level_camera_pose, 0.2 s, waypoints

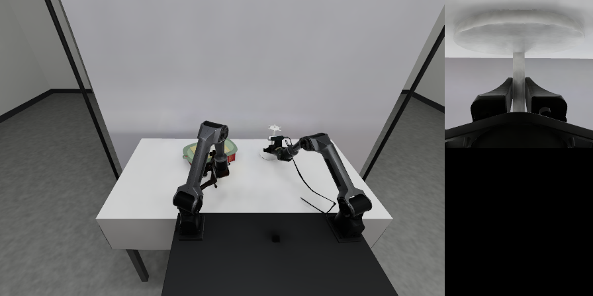R 315 771 1093, -10 39 92, -99 0 -10, 15. L -49 756 939, -20 41 89, 10 91 -40, 73. Camera 833, 0 58 81, 100 0 0
R579693523490539592401500490015 L488689485480541589510591460073

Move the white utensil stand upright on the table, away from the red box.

R579693523490539592401500490000 L488690485481541589509591460072
